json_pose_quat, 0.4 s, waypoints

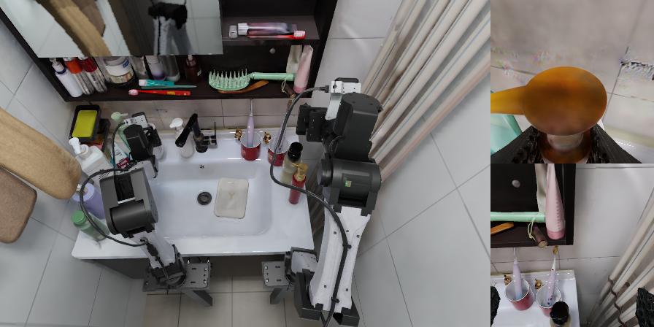R 265 -221 483, 93 -8 -37, -9 -100 0, 94. L 487 327 160, 91 24 -33, 26 -96 3, 30. Camera -160 -32 946, 53 -1 -85, -2 -100 -1
{"right": {"position": [0.265, -0.221, 0.483], "rotation": [0.024, 0.827, -0.037, 0.561], "gripper": 0.094}, "left": {"position": [0.487, 0.327, 0.160], "rotation": [0.066, -0.806, -0.116, -0.577], "gripper": 0.030}}

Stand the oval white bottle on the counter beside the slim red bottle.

{"right": {"position": [0.265, -0.222, 0.483], "rotation": [0.024, 0.826, -0.037, 0.561]}, "left": {"position": [0.423, 0.287, 0.170], "rotation": [0.017, -0.813, -0.048, -0.580], "gripper": 0.020}}
